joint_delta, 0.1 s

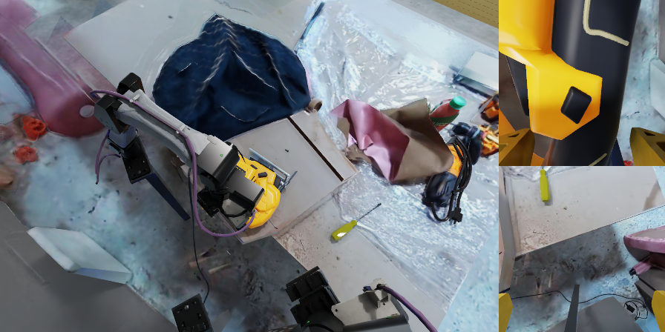R joints -13 76 98 -84 -6 -12, 269 -355 316, 47 0 -88, 1 -100 1, 93. L joints -59 121 107 -80 0 16, 201 -26 108, -4 6 -100, -97 -26 3, 61. Camera 164 -263 776, 21 40 -89, 89 -46 0

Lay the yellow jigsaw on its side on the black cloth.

L502466456559501498499
